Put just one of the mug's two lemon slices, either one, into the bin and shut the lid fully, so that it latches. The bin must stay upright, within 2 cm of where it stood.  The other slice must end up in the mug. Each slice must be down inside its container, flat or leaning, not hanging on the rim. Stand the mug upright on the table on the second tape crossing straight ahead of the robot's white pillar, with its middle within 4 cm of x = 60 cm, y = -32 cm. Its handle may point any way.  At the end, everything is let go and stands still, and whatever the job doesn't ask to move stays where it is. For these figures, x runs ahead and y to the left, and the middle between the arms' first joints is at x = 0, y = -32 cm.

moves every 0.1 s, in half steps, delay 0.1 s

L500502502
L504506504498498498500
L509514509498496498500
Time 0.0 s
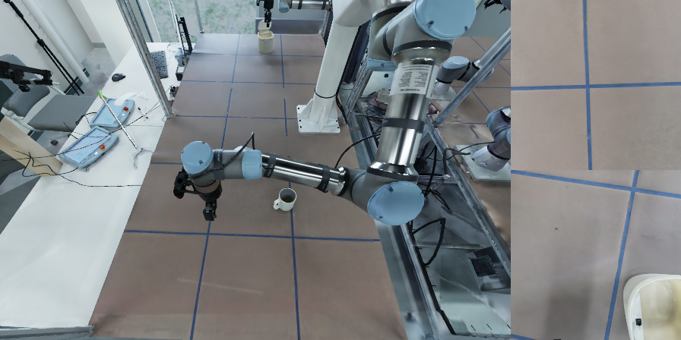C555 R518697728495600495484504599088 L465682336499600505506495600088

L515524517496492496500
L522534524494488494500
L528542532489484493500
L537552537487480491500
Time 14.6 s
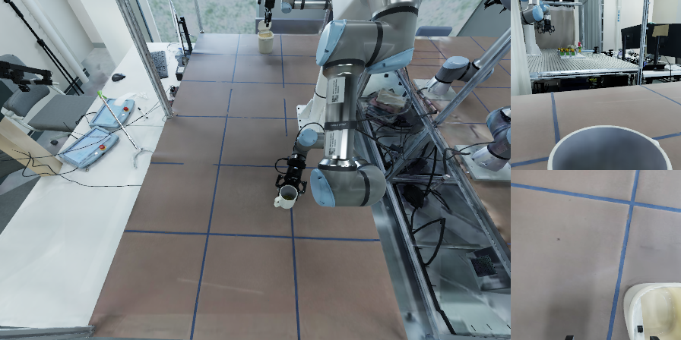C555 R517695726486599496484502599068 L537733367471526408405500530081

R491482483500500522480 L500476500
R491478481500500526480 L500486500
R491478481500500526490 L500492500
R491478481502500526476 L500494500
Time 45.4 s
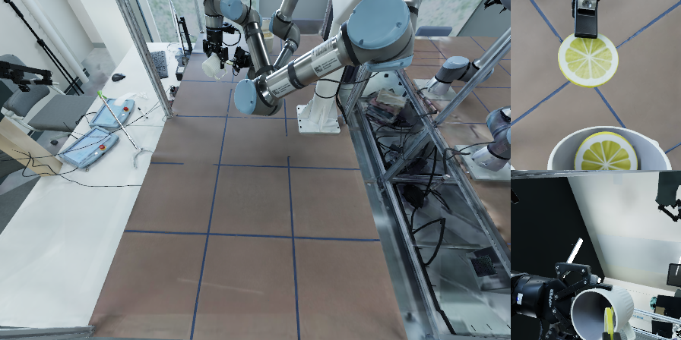C555 R463664542443465426465592483005 L449655514491599487580500440081

R424560592585532542496
R420566608596532545496
R415572627602532547496
R414576643610532548496
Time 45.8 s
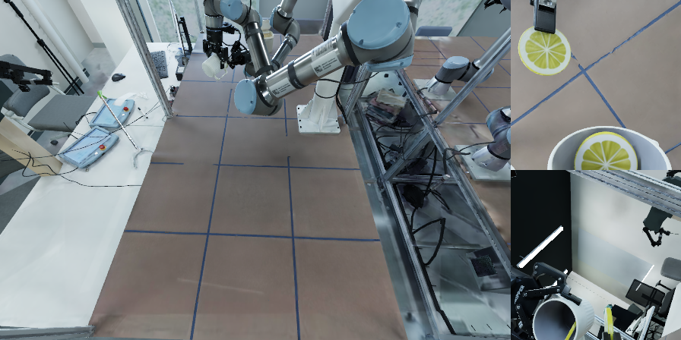C555 R455671552438480424450584519005 L449655514491599487580500440081

R413580661616528548496
R417582677620526545496
R422582694623522541496
R429582708625518537496
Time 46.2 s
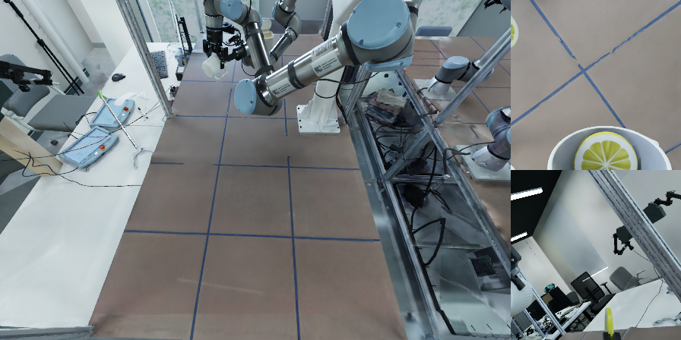C555 R445681570430503428440554560005 L449655514491599487580500440081

R438580721625514533496
R451578730624510527496
R463572737620506521496
R475568740617504516496
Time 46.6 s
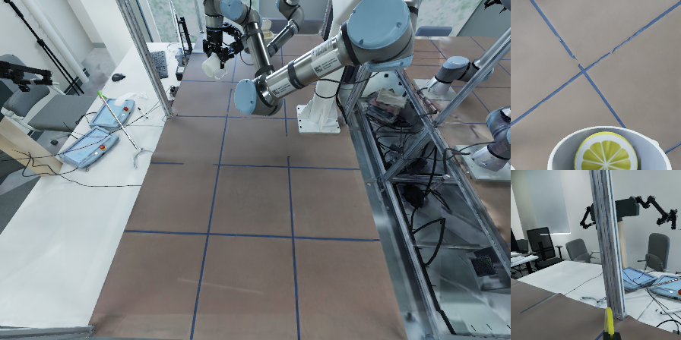C555 R437691595424526441441508580005 L449655514491599487580500440081

R487560740611500510496
R499554735607498504496
R511548728598496499496
R520540715590494493496
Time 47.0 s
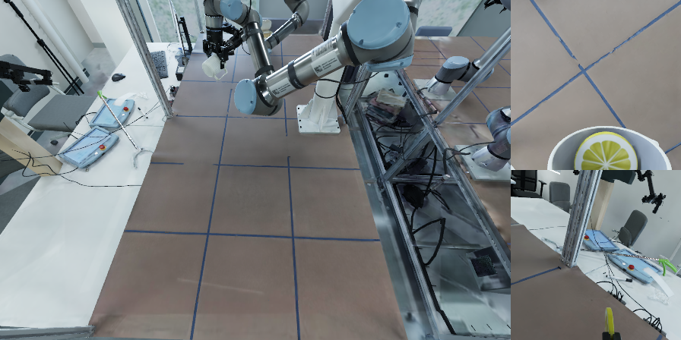C555 R435698623421546459442467574005 L449655513491599487580500440081

R528534698582492492496
R533528680571492489496
R534522658561492488496
R532518632551494488496
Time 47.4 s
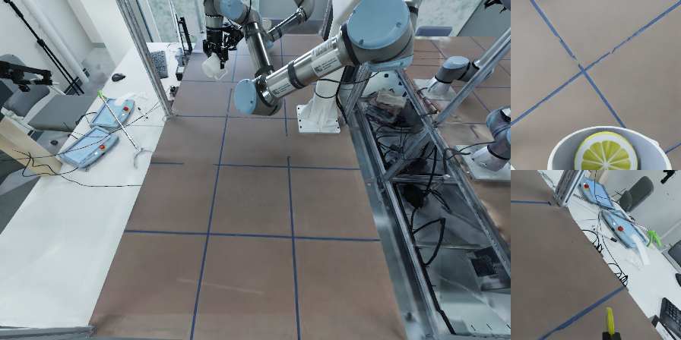C555 R438703647424560476439445557005 L449655513491599487580500440081

R528512606539496489496
R522508577527496492496
R514504549518498495496
R508502529510498497496
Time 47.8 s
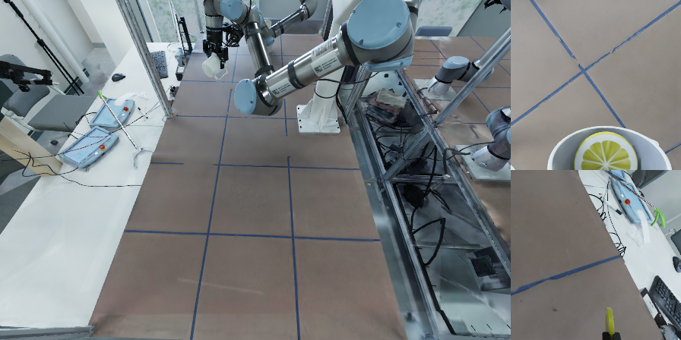C555 R441705661427567485435439545005 L449655514491599487580500440081

R503500516
R501500508
R500500504
hold
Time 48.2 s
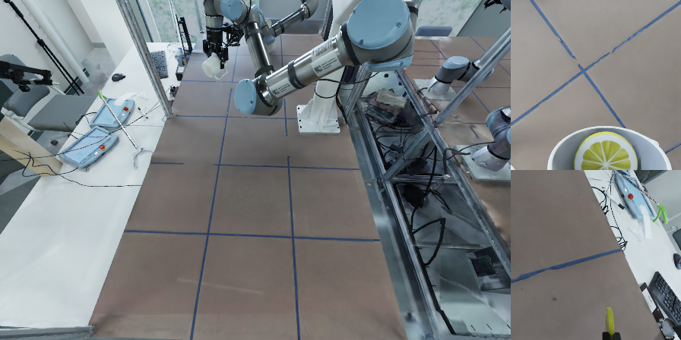C555 R442705663428568487434438542005 L449655514491599487580500440081

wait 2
R501500508502500500496
R508500524508500497496
R517504547516498495496
R530506578527496490496
R546510609539492485496
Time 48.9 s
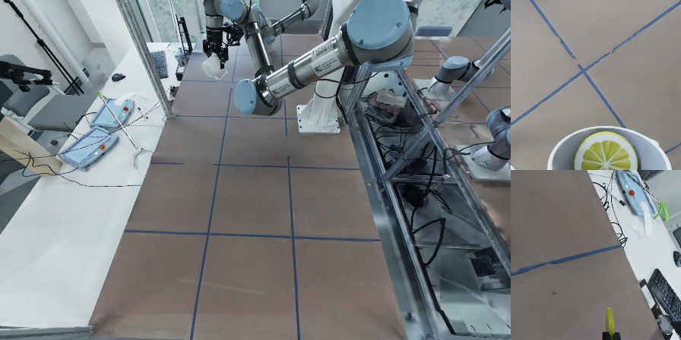C555 R443705666428569489433437540005 L449655514491599487580500440081

R562512638547490479496
R582512662554488472496
R601510681560486466496
R622508694561482459496
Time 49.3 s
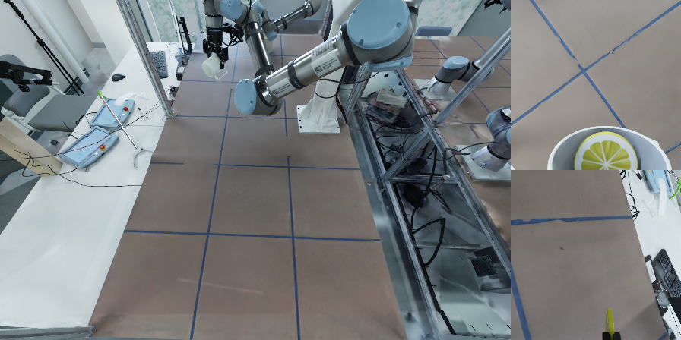C555 R450707682434575500427437526004 L449655514491599487580500440081

R641504700561480453496
R661500701558478450496
R677496696552478444496
R688494683548478442496
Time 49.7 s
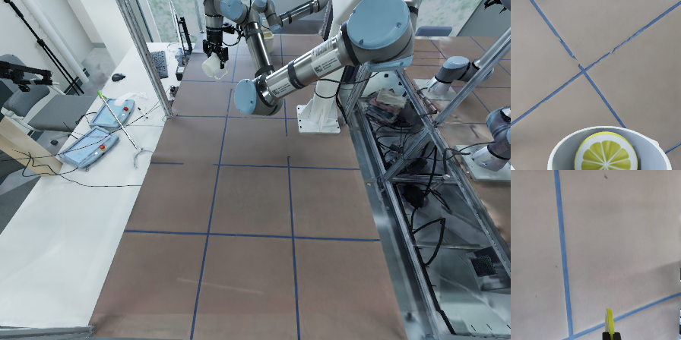C555 R466707706448584516415447505004 L449655514491599487580500440081

R697490668540478439496
R699488650532478440496
R696486630526480442496
R688484609518482447496
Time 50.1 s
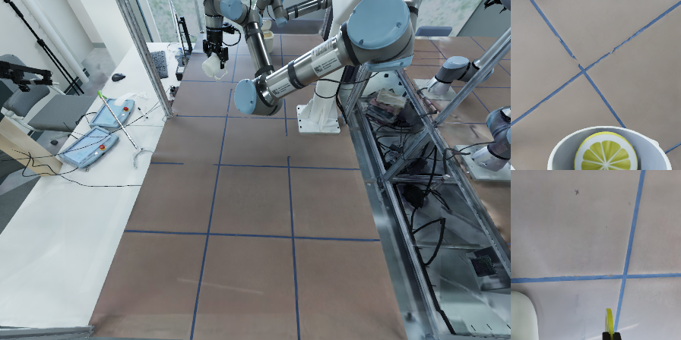C555 R488706727468590529405470489004 L449655514491599487580500440081

R673484588512484451496
R651484567509486457496
R622486549506488466496
R589490534502492476496
